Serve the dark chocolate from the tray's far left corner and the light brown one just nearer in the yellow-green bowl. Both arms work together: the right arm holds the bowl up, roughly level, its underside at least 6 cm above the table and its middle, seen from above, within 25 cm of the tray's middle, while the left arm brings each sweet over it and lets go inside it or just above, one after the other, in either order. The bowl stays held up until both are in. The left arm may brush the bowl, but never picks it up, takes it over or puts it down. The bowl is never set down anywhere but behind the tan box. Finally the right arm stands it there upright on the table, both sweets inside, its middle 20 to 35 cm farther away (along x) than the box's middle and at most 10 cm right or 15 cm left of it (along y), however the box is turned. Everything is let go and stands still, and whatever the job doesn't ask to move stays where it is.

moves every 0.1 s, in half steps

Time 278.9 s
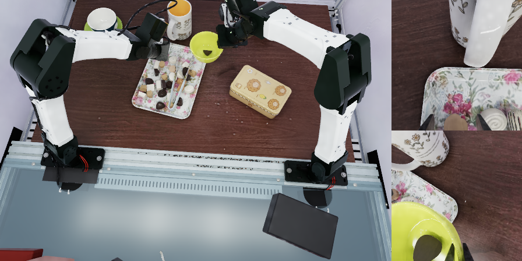C570 R526666396463584540592527527008 L474683403515577562597500477043

L494550485491502504500
L494548485491502504500
L494548485489502505500
L494546485490502506500
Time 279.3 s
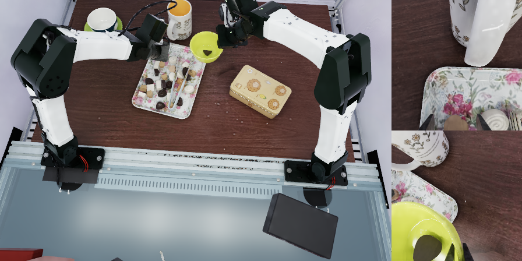C570 R526666396463584540592527527008 L474685403514577562597500477043

L496542484489502505500
L497530486493502503500
L501512491
L503500497
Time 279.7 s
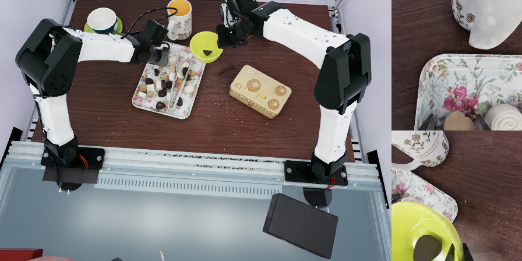C570 R526666396463584540592527527008 L473690401513580559597502477043

L504496500
L503496501
L503496501
L503496501
L503496501
L503496501
L503496501
L503496501
L503496501
L503496501
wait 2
L501496502
hold
L501496502
L501496502500500500495
L501496502500500500495
